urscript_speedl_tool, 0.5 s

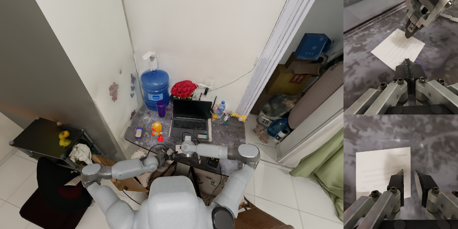R 99 1114 600, 2 90 43, 100 0 -5, 19. L 31 1105 559, 61 57 55, 67 0 -74, 0. Camera 1130, -1 75 66, 100 1 0

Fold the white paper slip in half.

speedl(in_tool([-0.004, 0.001, 0.012, 0.00, 0.00, 0.00]), a=5) # right
rq_move(211) # right
speedl(in_tool([0.000, 0.000, 0.000, 0.00, 0.00, 0.00]), a=5) # left
rq_move(255) # left
